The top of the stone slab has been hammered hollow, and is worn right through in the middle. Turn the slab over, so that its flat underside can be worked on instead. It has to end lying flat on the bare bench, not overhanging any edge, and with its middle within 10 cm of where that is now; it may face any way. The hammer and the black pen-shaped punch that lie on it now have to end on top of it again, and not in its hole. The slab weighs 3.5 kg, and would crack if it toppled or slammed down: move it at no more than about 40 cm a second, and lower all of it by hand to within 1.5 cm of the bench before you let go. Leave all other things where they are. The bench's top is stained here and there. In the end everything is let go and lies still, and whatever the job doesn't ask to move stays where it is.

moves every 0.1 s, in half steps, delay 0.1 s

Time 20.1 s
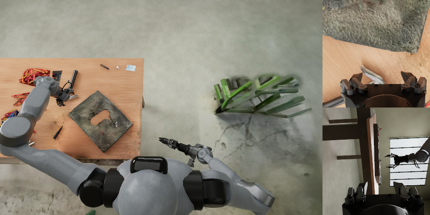C569 R489795307405500532501400503057e608742224 L341784375487598518441507420085e362667283

R471510459504478502500 L521554469495516507500
R479510468503484500500 L509560474
R483506477503488500500e503500529 L503556485
R491502489501494502500e509494526 L498540494
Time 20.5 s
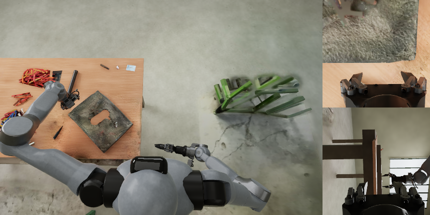C569 R483797298401499517501400501057e606745228 L345793371484597517430501428085e362668284

L497530500
L498514501
L498504501
hold
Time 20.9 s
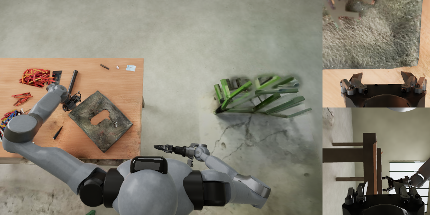C569 R482797297401499515501400501057e607745231 L344798370484597516430501428085e363670286

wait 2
L505500496
L509500489
L514500483
L512500480
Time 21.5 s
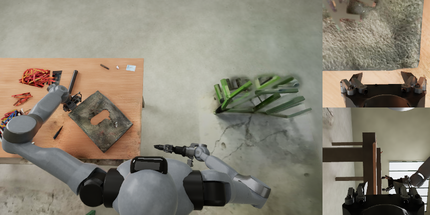C569 R482797297401499515502400501057e607745231 L346798370484597517431501428085e363670285

L512500477
L514502473499496498500
L519506460497490497500
L526510447495488494500
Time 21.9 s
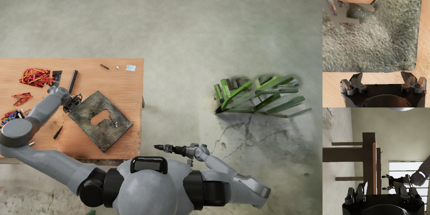C569 R482797297401499515502400501057e607745231 L346797367482597518433501426085e361669281

L534514435494488492500
L536516428492486494500
L544514419494482492500
L550514413494478492500
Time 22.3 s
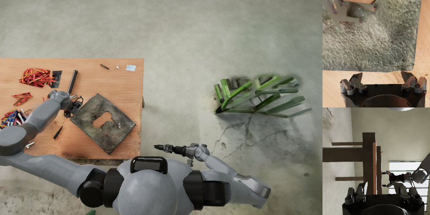C569 R482797297401499515502400501057e607745231 L349796358481597515442501419086e357670273

L556514408494478492500
L562514409494478490500e474538425
L564514412495478488500
L565512419497478490500
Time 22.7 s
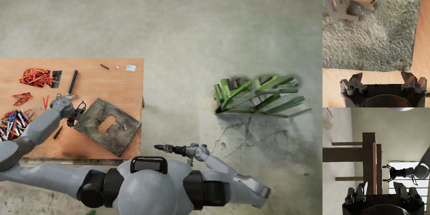C569 R482797297401499515502400501057e607745231 L355797342481598510457501410086e352675260

L569508426497478490500
L571506427497478490500
L574506430498478491500
L576506435498478491500
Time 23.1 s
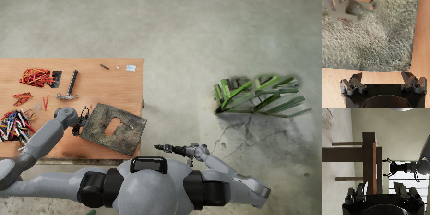C569 R482797297401499515502400501057e607745231 L364798328483598505475501403086e350686246

L579504441499478490500
L578502444499478490500
L569502452498484491500e503516479
L560502460498488494500e501502489
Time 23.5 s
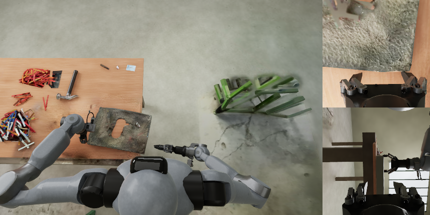C569 R482797297401499515502400501057e607745231 L376798317486599503492502400086e350696237

L542502469499490496500
L536504475498494494500
L523504483
L517502489
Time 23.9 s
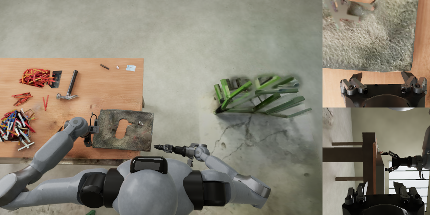C569 R482797297401499515502400501057e607745231 L382798313487599501499501400086e351697235

L514502491
L512502492
L512502492
L512502492
L512502492
L512502492
L500484494
L490466495
R487498498500504500500 L467448520
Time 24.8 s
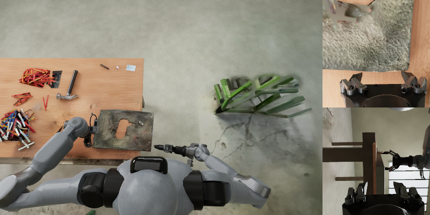C569 R482797297401499515502400501057e607745231 L382796311489599500499500400086e351698234

R475498495500508500500e498502494 L454438536
R454496492498508501500e488514495 L451446557505478493460e494476515
R441498495 L457458567508456485460e494466526
R443494501 L448464578507452486460
